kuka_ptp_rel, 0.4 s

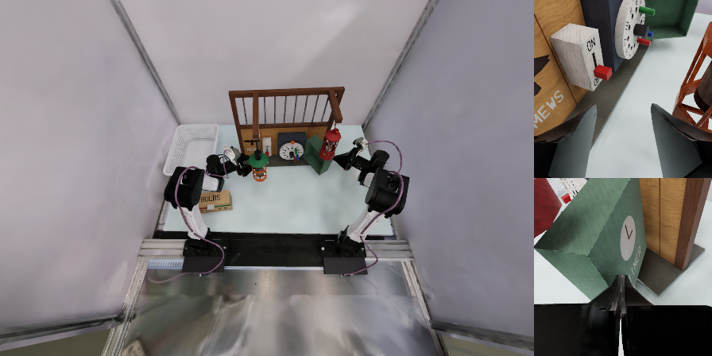R joints -23 104 45 48 -75 1, 407 -302 154, 62 78 -4, 76 -61 -19, 0. L joints -9 108 39 69 54 1, 391 106 141, 45 -89 1, -89 -45 -1, 60. Camera -180 7 961, 50 2 -86, 1 -100 -2

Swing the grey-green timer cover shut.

R: PTP_REL {A1 15.54, A2 -19.72, A3 -21.03, A4 5.74, A5 27.96, A6 1.09}
L: GRIP(60.0)
